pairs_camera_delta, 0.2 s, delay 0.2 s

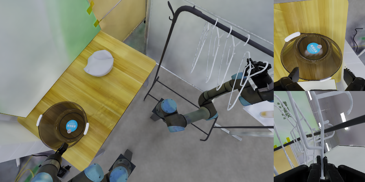R 617 -164 733, -70 -65 -29, 58 -27 -77, 6. L -450 346 770, -34 0 94, -62 75 -23, 88. Camera 1239, 0 -28 -96

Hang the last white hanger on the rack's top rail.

R: position x=-20 y=-35 z=-44 rotation rx=+0.1 ry=+0.3 rz=-0.2 grip=-6
